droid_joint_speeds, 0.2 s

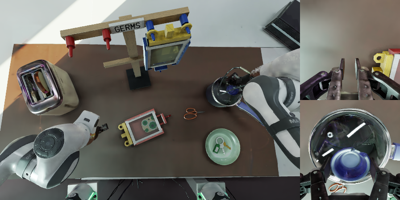R joints 9 15 -14 -103 4 118 37, 623 -436 131, 0 0 -100, -67 -74 0, 67. L joints -45 -15 20 -144 6 131 -49, 412 246 93, 0 0 -100, 38 -92 0, 24. Camera 470 4 763, 15 -2 -99, 0 -100 2

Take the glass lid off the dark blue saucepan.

[-0.01, 0.00, 0.01, 0.00, 0.01, 0.00, 0.00, 0.70, 0.00, 0.00, 0.00, 0.00, 0.00, 0.00, 0.00, 0.73]
